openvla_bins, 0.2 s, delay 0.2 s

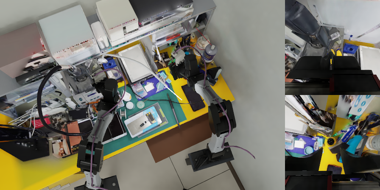R 183 -146 1483, -45 -41 79, 80 -57 16, 64. L -239 -88 1370, -58 -66 47, 80 -58 17, 2. Camera 1463, -1 -27 -96

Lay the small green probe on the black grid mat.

126 123 136 128 128 128 190 144 144 123 124 130 133 0
